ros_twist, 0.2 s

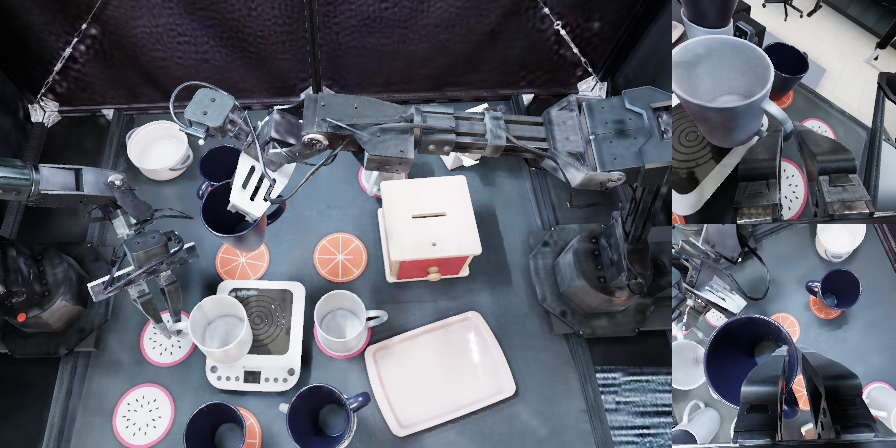R 74 103 254, 18 53 -83, 93 -36 -3, 5. L -94 218 137, -81 -34 -48, -52 79 31, 6. Camera -285 -27 839, 45 0 -89, -3 -100 -2

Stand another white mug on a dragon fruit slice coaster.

right_twist: {linear: {x: 0.049, y: 0.049, z: -0.094}, angular: {x: 0.10, y: 0.00, z: -0.04}}
right_gripper: {position: 0.000}
left_twist: {linear: {x: -0.055, y: 0.124, z: -0.007}, angular: {x: 0.00, y: -0.02, z: -0.63}}
left_gripper: {position: 0.000}
